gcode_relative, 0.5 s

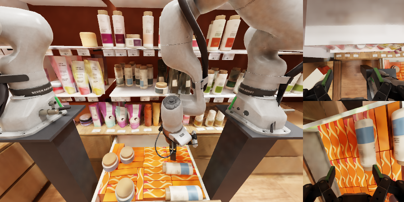R -30 -142 326, 12 -15 -98, -97 19 -14, 87. L 137 683 956, 49 -1 -87, 1 -100 2, 91. Camera -427 -3 851, 89 -3 -46, -2 -100 1

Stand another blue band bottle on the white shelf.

T1 G91 G1 X-14.0 Y-12.9 Z-20.4 A-2.7 B3.4 C3.1 S86.1
T2 G91 G1 X0.0 Y0.0 Z0.0 A0.0 B0.0 C0.0 S90.8
